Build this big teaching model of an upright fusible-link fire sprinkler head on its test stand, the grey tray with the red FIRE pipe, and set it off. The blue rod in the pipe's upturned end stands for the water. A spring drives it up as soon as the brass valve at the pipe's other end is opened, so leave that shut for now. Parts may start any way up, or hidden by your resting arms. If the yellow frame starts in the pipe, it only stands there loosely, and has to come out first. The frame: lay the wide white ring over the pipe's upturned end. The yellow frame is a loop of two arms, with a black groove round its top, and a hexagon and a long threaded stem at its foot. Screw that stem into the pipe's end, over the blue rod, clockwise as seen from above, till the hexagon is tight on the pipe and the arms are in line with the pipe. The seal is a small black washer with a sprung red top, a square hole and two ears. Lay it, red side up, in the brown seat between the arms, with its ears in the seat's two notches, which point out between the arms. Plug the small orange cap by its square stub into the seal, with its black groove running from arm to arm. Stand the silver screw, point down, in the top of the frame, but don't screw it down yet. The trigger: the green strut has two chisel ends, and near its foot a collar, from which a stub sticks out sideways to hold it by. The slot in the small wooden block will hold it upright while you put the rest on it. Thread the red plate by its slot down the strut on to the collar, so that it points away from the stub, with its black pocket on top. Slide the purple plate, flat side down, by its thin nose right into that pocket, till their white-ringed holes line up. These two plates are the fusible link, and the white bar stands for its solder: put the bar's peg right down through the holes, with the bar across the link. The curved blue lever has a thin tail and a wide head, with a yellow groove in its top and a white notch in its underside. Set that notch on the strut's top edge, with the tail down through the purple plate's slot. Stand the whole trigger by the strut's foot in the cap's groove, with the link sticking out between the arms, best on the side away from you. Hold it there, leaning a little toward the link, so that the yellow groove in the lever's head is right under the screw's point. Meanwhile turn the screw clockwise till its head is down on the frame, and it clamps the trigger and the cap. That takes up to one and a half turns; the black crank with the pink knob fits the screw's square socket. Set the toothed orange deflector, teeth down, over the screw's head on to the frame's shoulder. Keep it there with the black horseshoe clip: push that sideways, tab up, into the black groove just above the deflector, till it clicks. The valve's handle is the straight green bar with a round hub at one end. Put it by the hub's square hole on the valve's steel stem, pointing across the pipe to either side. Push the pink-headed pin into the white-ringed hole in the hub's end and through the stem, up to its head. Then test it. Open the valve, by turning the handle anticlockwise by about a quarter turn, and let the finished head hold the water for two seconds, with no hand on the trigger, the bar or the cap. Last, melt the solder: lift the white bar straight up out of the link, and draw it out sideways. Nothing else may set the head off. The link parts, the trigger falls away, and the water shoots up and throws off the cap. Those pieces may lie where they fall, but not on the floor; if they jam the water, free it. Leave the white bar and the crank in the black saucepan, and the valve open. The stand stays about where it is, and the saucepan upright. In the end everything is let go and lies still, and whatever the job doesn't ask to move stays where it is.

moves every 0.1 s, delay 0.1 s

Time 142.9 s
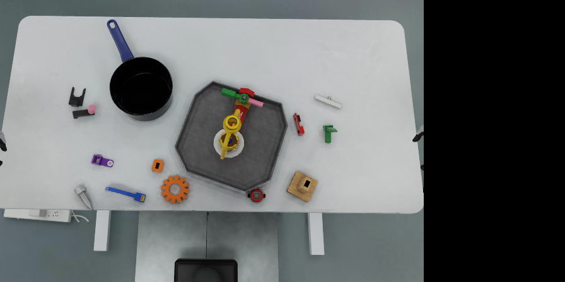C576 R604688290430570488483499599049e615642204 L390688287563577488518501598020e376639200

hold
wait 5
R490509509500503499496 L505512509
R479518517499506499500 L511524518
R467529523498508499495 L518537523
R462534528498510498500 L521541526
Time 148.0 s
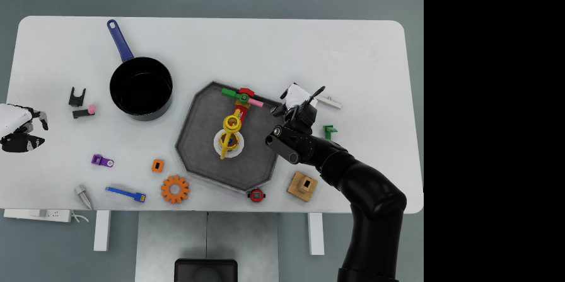C576 R543748338446579530556506583038e566659265 L400710305563577488518500598020e378639219

R499504500
R501503499
hold
R500501499
R500502498
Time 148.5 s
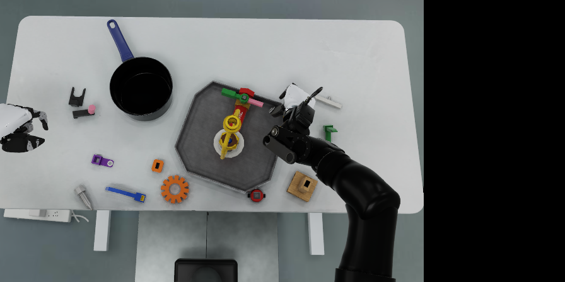C576 R542749339446579531556506583038e564659266 L400710305563577488518500598020e378639219

R500502498
R500502498
R501501499
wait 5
R501501499500500500465
R500501499500500500465
R500500500500500500495
hold
hold
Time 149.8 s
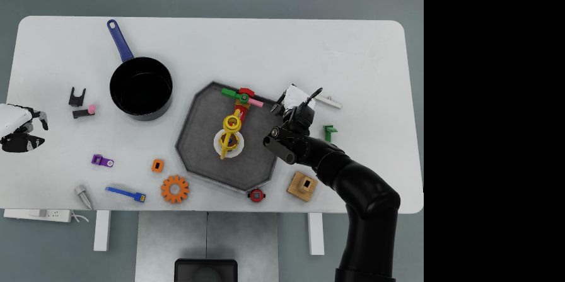C576 R542750338446579530556506583000e564660266 L400710305563577488518500598021e378639219

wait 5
R500500500500500500532
R500500500500500500532
R500500500500500500519
R500500500500500500505
hold
hold
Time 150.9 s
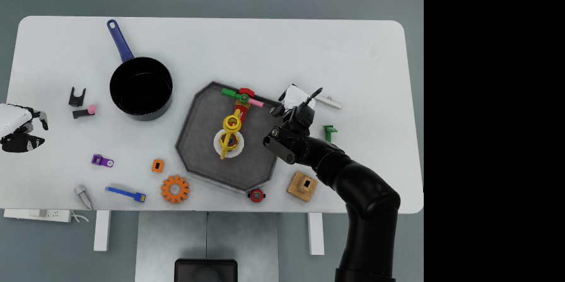C576 R542750338446579530556506583027e565658265 L400710305563577488518500598021e378639219

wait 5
R501479499
R503459498
R515459495
R526473488e518465490
R536479482e520465487
R537475481
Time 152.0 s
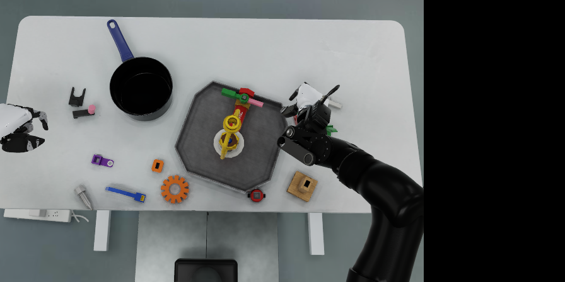C576 R549737334446579529555507583028e572646263 L400710305563577488518500598021e378639219

R532478483
R528482486
R521486490e509482488
R517488491e504483490
R508492496
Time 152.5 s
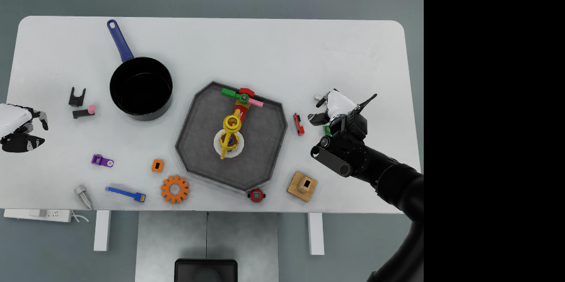C576 R564729326447579530556506583028e581635256 L400710305563577488518500598021e378639219

R503496499
hold
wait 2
R508495494501494501500
R517491489502487502500
R529485484503483503500
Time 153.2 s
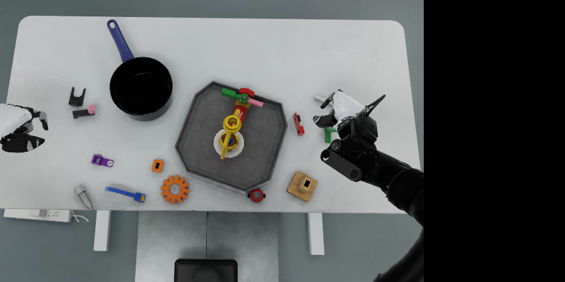C576 R566726324444578527549506587028e584632252 L400710305563577488518500598021e378639219

R533481480503480504500
R537479479503479504500
R537479480504479504500
R535480483504481504500
R533482484503483504500
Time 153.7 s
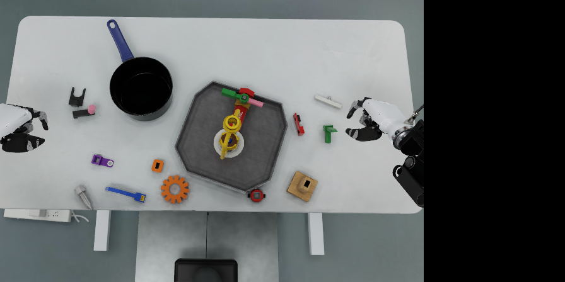C576 R583717313432573502506503600028e601630236 L400710305563577488518500598021e378639219

R527485487503486503500
R524490489502489502500
R518493491501491501500
R516495492501492500500
R509498495501496500500e505507496
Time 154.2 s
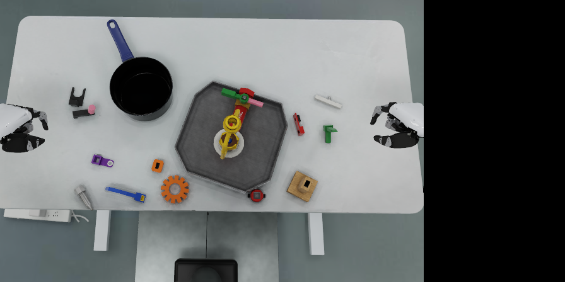C576 R593711309429570490485499599028e605632231 L400710305563577488518500598021e378639219

R505501498e504505496
hold
hold
hold
R505490491 L494488491
R509478482 L488476482
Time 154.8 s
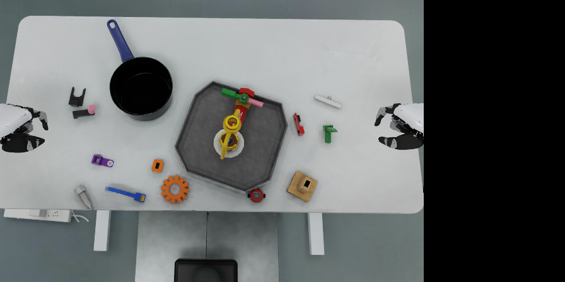C576 R595710306430570488483500599028e607633227 L399709303563577487519501598021e378639216

R513464477 L482463477
R515457474 L480456474
R513459478503500501500e516519452 L482460477
R510464484504500502500e514528461 L485467482502498499500
R508473487503501502500 L489475485
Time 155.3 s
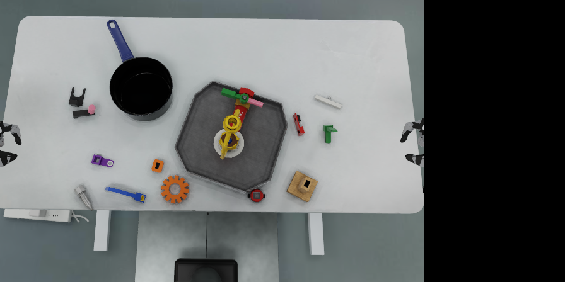C576 R602693293431571486482501598028e613636210 L392692290563577487518501598021e376638203

R508479488 L490479488
R503486495 L494488494
R500493501 L497494499
L500498500
L500498500
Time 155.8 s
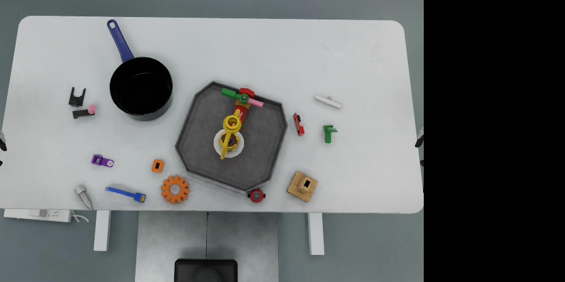C576 R604688291430570488483500599028e616643204 L390688287563576488517500598021e376639199

L500498501
L499498501
L499498501
L500498501
L500498501
L500498501
L500498500
L500498500
L500498501
L500498501
L500498501
L500498501
L500498501
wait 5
R490510508500503499500 L506512508
R479519516499506499500 L511524517
R468530522498508498500 L517537523
R463535526497510497500 L520541527
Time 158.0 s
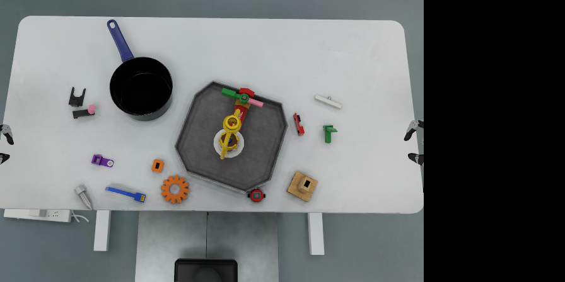C576 R597693298429571496493498600028e614639208 L393694294564577491517498599021e377638205

R460539526496509497500 L518538523
R459541526496509496500 L516533518
R459543525495509495500 L512527514
R458542525495509496500 L509523510499501500500
R457543525495509496500e473504558 L504514504
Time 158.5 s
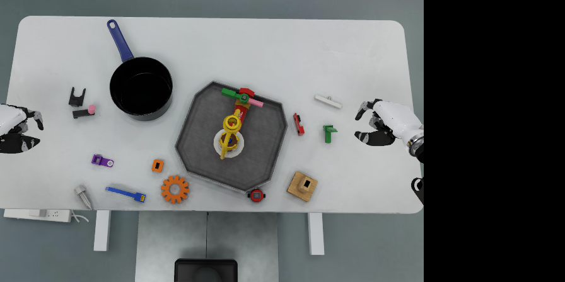C576 R579709312432573508512500599028e605629226 L399707304564577490518498598021e378638217

R457543525496509497500e470513557 L501508499
R457543526496509498500 L499504499
R458542526496509497500 L499503499
R457539526497509497500 L499503498
R459538525497508497500 L499503498
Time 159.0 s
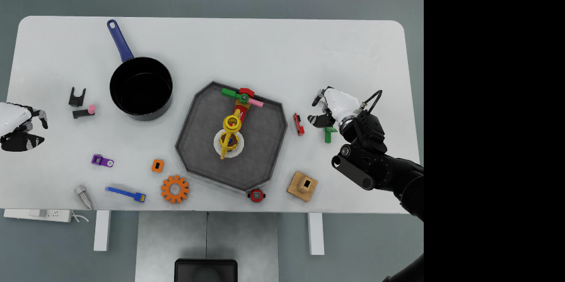C576 R558727327438576519532503595028e587636252 L400709305563577489518499598021e378639219

R465532520498506497500 L499503498
R471526516498505498500 L500503498
R478520512498505499500 L500503498
R481517510499504499500 L499503498
R489511504 L499502499
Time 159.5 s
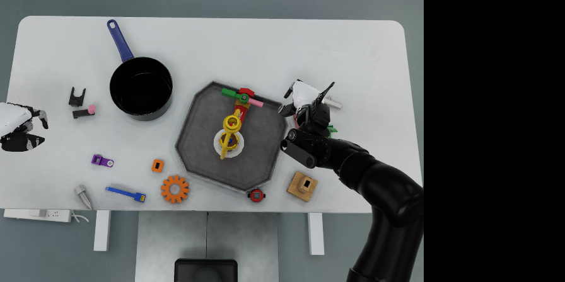C576 R543740337444579525544503590028e570647264 L400709305563577489518499598021e378639219

R495505500e492501502 L499503498
Re496498501 L499503498
L499503498
L499503498
L499503498
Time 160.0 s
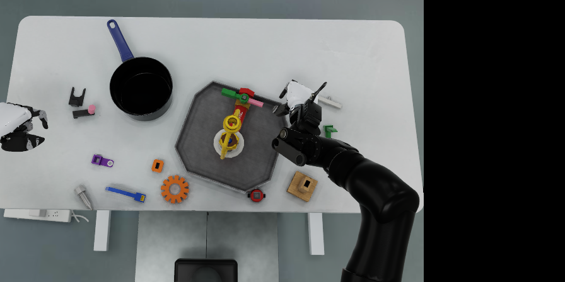C576 R542741337444579524544504590028e567649265 L400709305563577489518499598021e378639219

hold
hold
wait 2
R501500501499502501500
R502500502498505502500
R502501502498506502500
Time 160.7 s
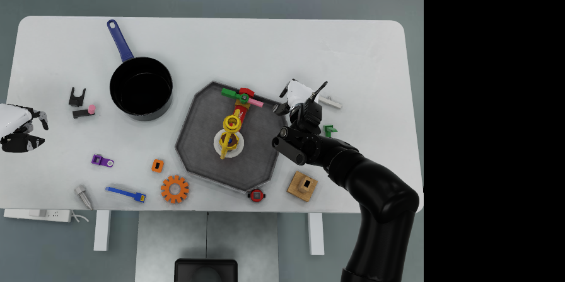C576 R543740338444579526547505588028e566649265 L400710305563576489518499598021e378639219

R501502501498505501500
R500502500499503501500e492498501
R499502499e494497501
hold
hold
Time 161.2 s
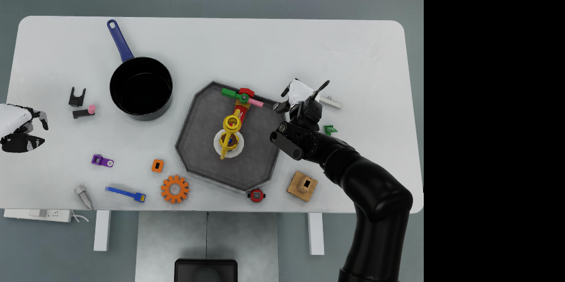C576 R543741338444579527551506586028e564650265 L400710305563576489518499598021e378639219

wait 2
R500508500500503500500
R500517500500506500500
R499521498499506500500
R499520498499504500500
R499514498
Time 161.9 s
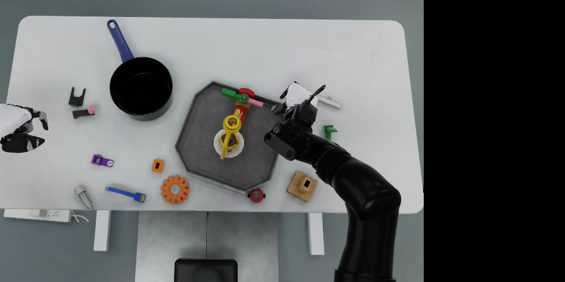C576 R543746338446579531556506582028e562654266 L400710305563576489518499598021e378639219

R500511498e491505501
R500506499e492501501
hold
hold
hold
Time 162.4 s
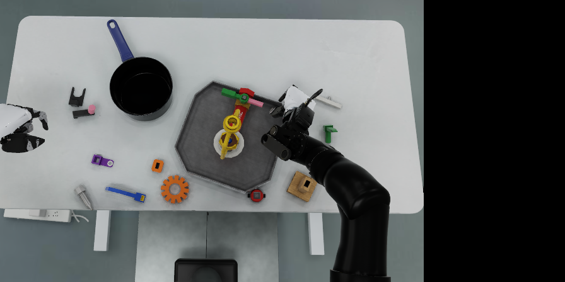C576 R543750338447579531557506582028e559656266 L400710305563576489518499598021e378639219

hold
R500500500499500500470
R500500500499500500470
R500500500500501500494
hold
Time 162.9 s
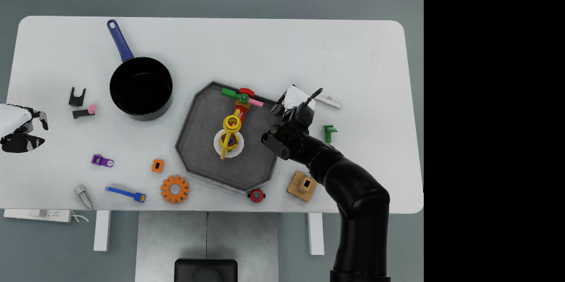C576 R543750338447579531558507581000e559656266 L400710305563576489518499598021e378639219

hold
hold
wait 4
R500500500500500500532
R500500500500500500532
R500500500500500500521
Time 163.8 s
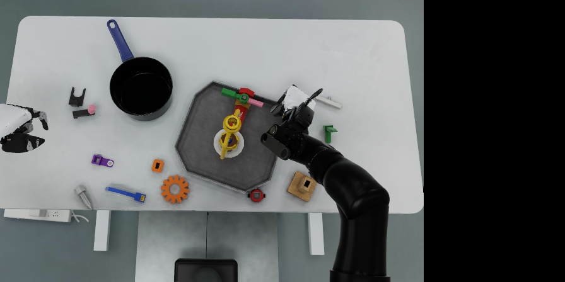C576 R543750338447579531558507581018e559656266 L400710305563576489518499598021e378639219

R500500500500500500505
hold
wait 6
R502479499
R503458499
R516458496
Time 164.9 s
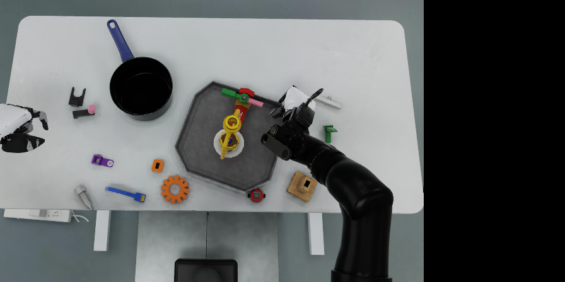C576 R543743337447579531558507581028e561650265 L400710305563576489518499598021e378639219

R526472488
R536479482e522469487
R538477481e521468484
R533478484
R528481486
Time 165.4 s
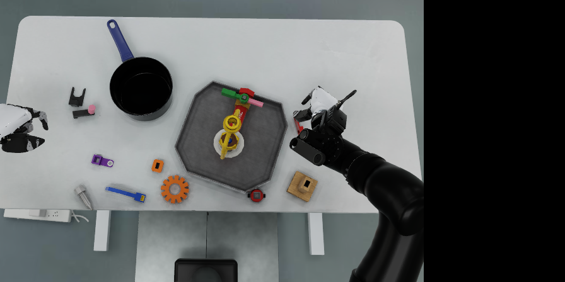C576 R556733329447579531558507581028e570636261 L400710305563576489518499598021e378639219

R522485489
R519488491
R510493496
R504497499
hold
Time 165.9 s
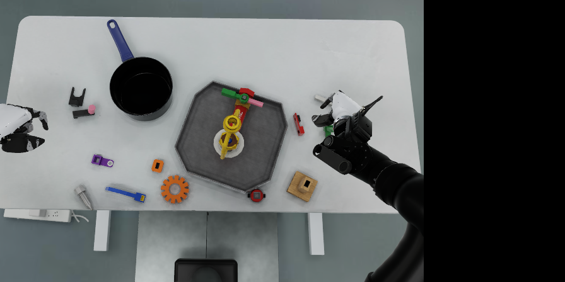C576 R565727325447579532558507581028e577630255 L400710305563576489518499598021e378639219

hold
R509494495501493501500
R517490489502486502500
R529485484503483503500
R533481481503479504500
R537479480503478504500
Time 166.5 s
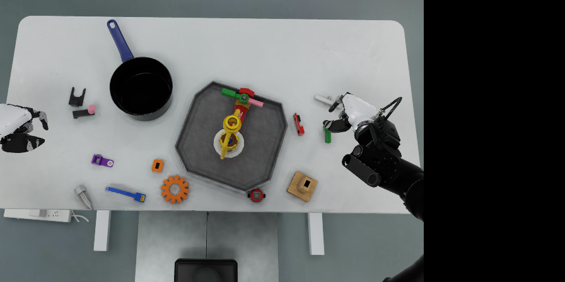C576 R573722319437576516532506594028e588627247 L400710305563576489518499598021e378639219

R538478481504479504500
R536480483504481504500
R533482484504482504500
R528486487503485503500
R525490488502488502500
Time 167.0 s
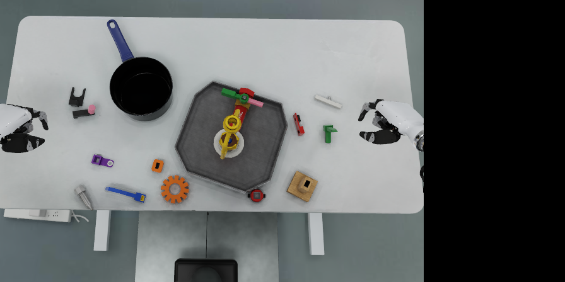C576 R588713311430571496495501600028e600628235 L400710305563576489518499598021e378639219

R519493490501490501500
R516495492501492501500e511512493
R509498496500496501500e509509493
R506500498
R502501498
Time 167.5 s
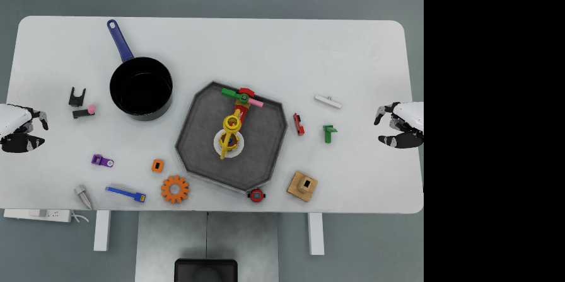C576 R594710309430570488483499598028e604632233 L400710305563576489518499598021e378639219

hold
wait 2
R505489491 L494488491
R510477482 L488476482
R514465476 L483463477
R515458473e519505445 L481457475
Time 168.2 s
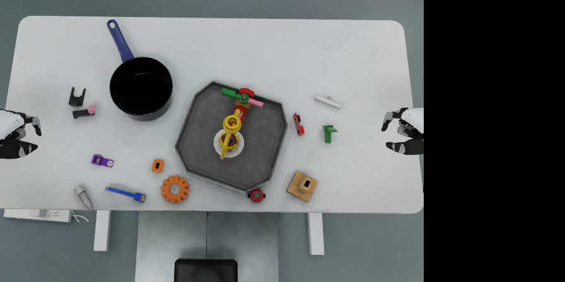C576 R598704301430570486482502598028e607632224 L396703297563577487519501598021e377638212

R513460478503501501500e519517447 L483461478
R510464484504501502500 L486467482
R507472486503501501500 L490474485
R505476490504501501500e512536477 L491479488
R500484498504500503500 L495488494
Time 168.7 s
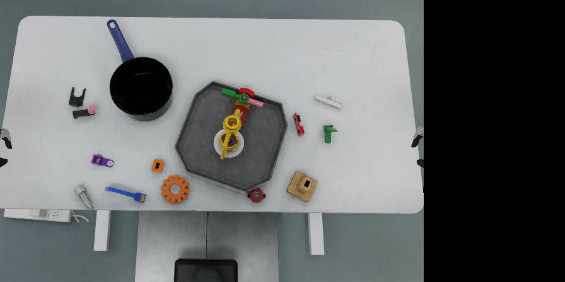C576 R604688292431571488483500598028e614639206 L390689287563576488518500598021e376639200

R503499497 L498494500
R502503498 L500497501
L500497501
L501498501
L501498501
L501498501
L501498501
L501498501
hold
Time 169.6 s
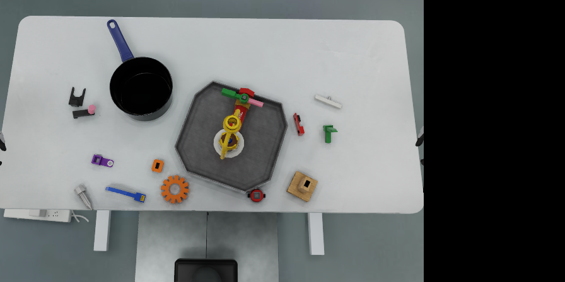C576 R604688291430570488483500599028e616642204 L390687287564576489518500598021e376639199

hold
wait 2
R490509508500503499500 L505512509
R480519517499506499500 L511524518
R469529523498508498500 L517537523
R464535527497510496500 L520541526
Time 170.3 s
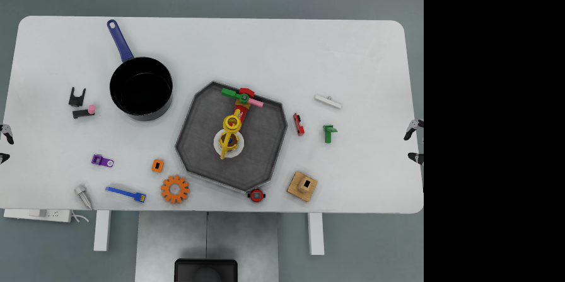C576 R598692296429570494491499600028e614640206 L392693293564576491517498598021e377638203

R460539526496509496500 L518538522
R460541525496509496500e482478547 L515533518
R460542526496509496500e480487553 L511526514
R459543526496509496500 L509523511
R459543526496509496500 L505514505
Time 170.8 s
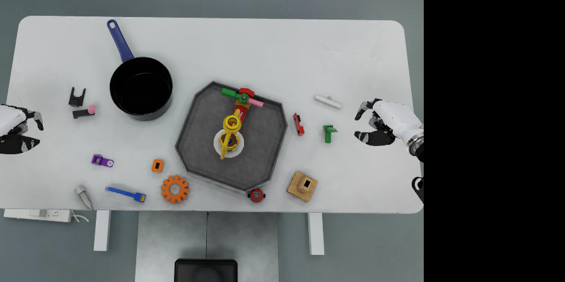C576 R578708312432573508511500599028e605629226 L399707304564576490518498598021e378638217

R457542526496509497500 L501508500
R458541527497509496500 L499503499
R457540529498509496500 L499503499
R458538527498509497500 L499502498
R460537526498508497500 L499502498
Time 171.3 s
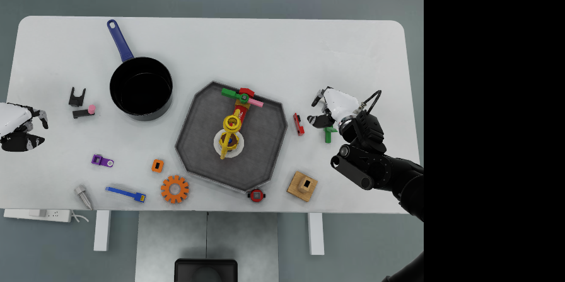C576 R558727327439577518532503595028e587635252 L400709305563577489518499598021e378638219

R466531522498506498500 L499502499
R471525518499505498500 L499502499
R479519514499505498500 L499502499
R481516511499504499500 L499502498
R490509506 L499502498
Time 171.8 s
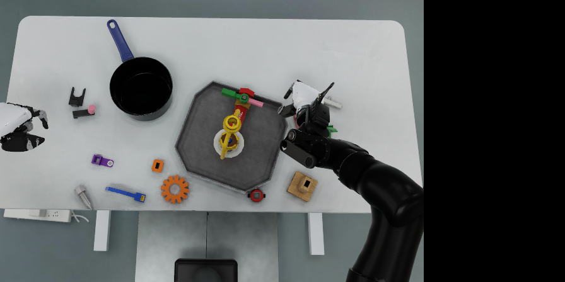C576 R544739336444579524543503590028e570647264 L400709305563577489518499598021e378638219

R495504501 L499502499
L499502499
L499502499
hold
hold
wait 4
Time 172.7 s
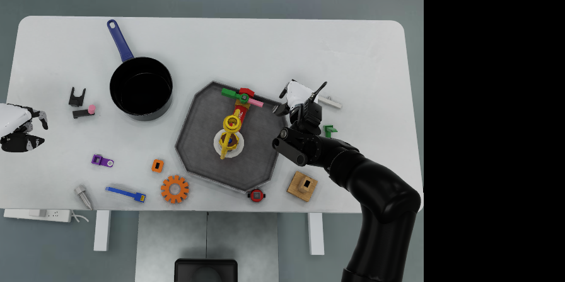C576 R542741337444579524544504590028e567649265 L400710305563577489518499598022e378638219

hold
R501500502500502501500
R502500503499504501500
R502500503499505501500
R500500502499504502500
Re492497501
Re493496501
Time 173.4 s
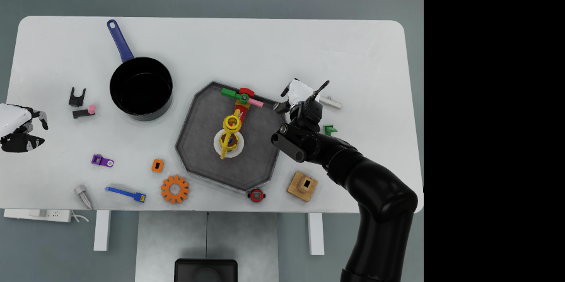C576 R543741338444578527551507586028e566650265 L400710305563576489518499598022e378638219

R499498502
R499498501
hold
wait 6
R500508500499505500500
R500517500499510500500
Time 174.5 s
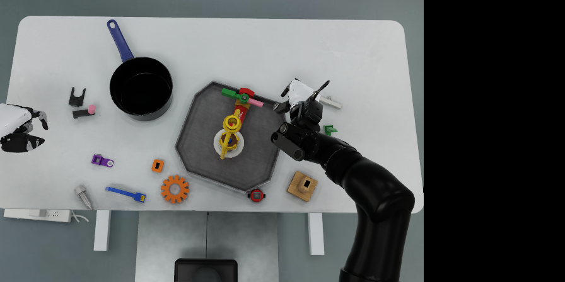C576 R543741338444578527551506586028e564650265 L400710305563576489518499598022e378638219

R497521499500509500500
R497520498500507500500
R498515498499504500500e486509502
R499511498e488504502
R499504500
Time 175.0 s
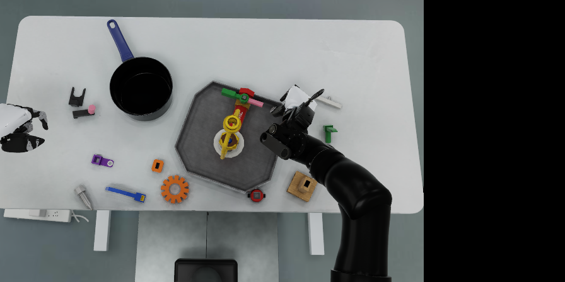C576 R543749338448579534561507579028e559656266 L400710305563576489518499598022e378638219

hold
hold
hold
R499500500500500500470
R499500500500500500470
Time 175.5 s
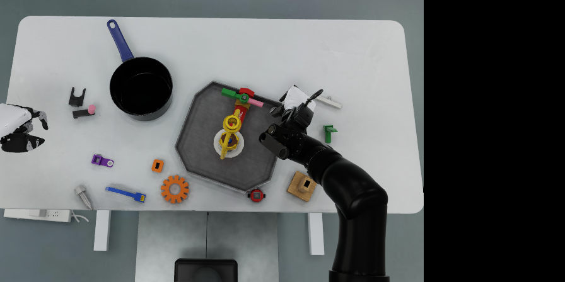C576 R543750338448579533561507579019e558656266 L400710305563576489518499598022e378638219

R500500500500500500494
hold
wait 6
R500500500500500500532
R500500500500500500532
R500500500500500500519
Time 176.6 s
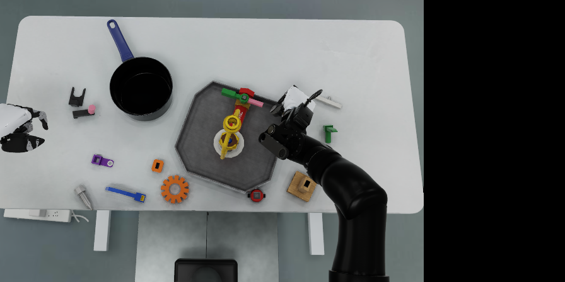C576 R543750338448579533561507579018e558656266 L400710305563576489518499598022e378638219

R500500500500500500505
hold
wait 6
R501479499
R502459499
R515459495
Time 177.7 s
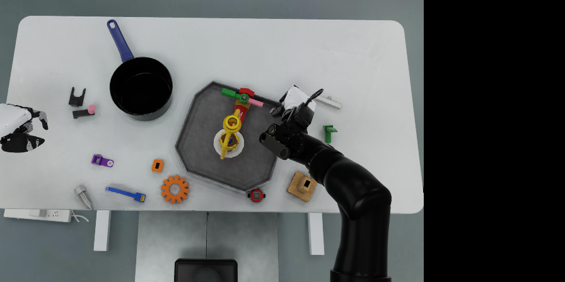C576 R543745337448579532561507579027e559652266 L400710305563576489518499598022e378638219

R526473487
R535480481e519468488
R537478480e519467485
R532478484
R527481486
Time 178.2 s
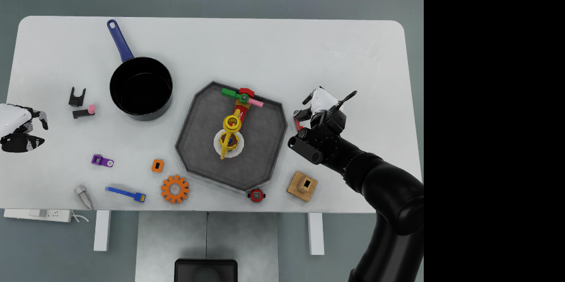C576 R558731329448579533561507579028e569635260 L400710305563576489518499598022e378638219

R521486489
R517489491
R509494495
R503498499e498496499
Re495498501
